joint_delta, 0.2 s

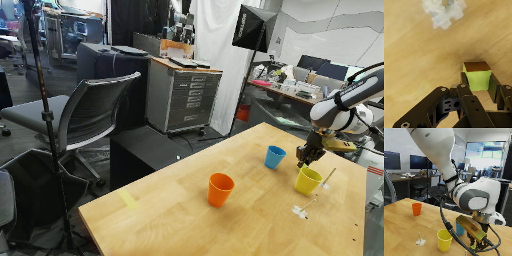R joints -19 55 -11 -90 16 144 -14, 598 -327 32, 0 0 -100, 42 91 0, 30. Camera 374 538 452, 69 -57 -44, -56 -81 19

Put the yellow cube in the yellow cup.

R507467495468499497500470
